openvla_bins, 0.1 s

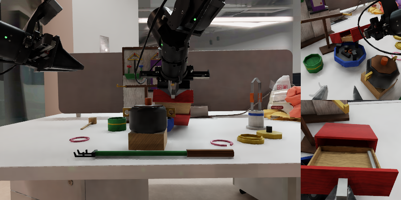R 64 -21 527, 8 53 84, 99 3 -11, 10. L -163 -72 402, 69 23 68, 70 2 -71, 28. Camera 118, -2 -100 -3

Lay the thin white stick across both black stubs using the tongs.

128 128 128 128 128 128 0 128 128 128 128 128 128 83
